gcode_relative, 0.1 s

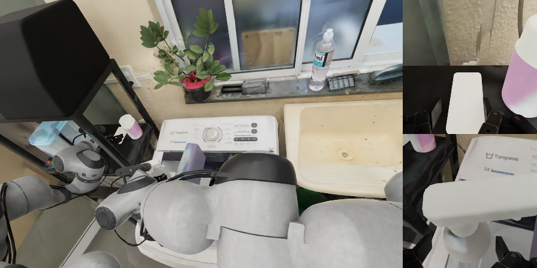R 455 293 255, 69 -10 -71, -12 -99 2, 88. L 769 502 248, 77 -27 -58, -34 -94 0, 61. Camera -18 -19 998, 65 8 -76, -16 -96 -23

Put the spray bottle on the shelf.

T1 G91 G1 X-7.1 Y0.2 Z6.7 A0.8 B4.1 C1.1 S88.4
T2 G91 G1 X-9.7 Y-0.8 Z10.8 A0.2 B-0.7 C-0.7 S60.3
